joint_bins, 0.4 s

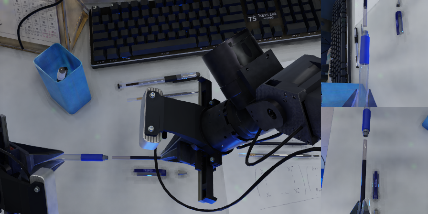R joints 36 102 70 -26 -29 -43, 287 25 105, 2 66 -75, 100 -3 1, 3. L joints -2 70 21 9 41 93, 288 189 98, 56 -68 -47, -62 3 -78, 9. Camera -5 0 715, 52 5 -85, 1 -100 -6

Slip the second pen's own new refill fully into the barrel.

130 130 131 128 129 130 0 128 128 128 128 128 128 0
